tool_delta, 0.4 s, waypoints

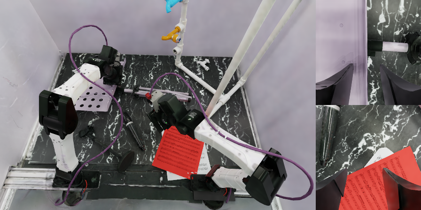R 27 727 327, -46 75 48, 71 -1 70, 56. L -202 772 557, 8 88 47, 99 -3 -11, 41. Camera 878, 2 87 49, 100 -3 0

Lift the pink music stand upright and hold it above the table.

R500500500500500500501 L513501522500506500494
